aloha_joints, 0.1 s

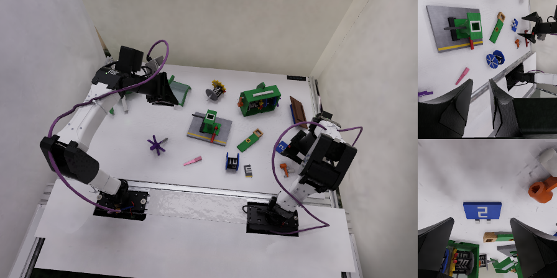R joints -25 100 62 -52 -5 102, 300 -385 40, 5 8 -100, -81 59 1, 88. L joints -14 87 90 -53 35 -23, 319 118 278, 38 -68 -63, -22 -73 65, 27. Camera -161 -50 922, 47 3 -88, 10 -99 2
[-0.248, 1.523, 1.577, -0.928, 0.614, -0.401, 0.31, -0.430, 1.737, 1.090, -0.911, -0.094, 1.787, 1.00]

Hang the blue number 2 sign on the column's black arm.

[-0.249, 1.522, 1.577, -0.928, 0.613, -0.401, 0.31, -0.431, 1.756, 1.034, -0.827, -0.097, 1.789, 1.00]
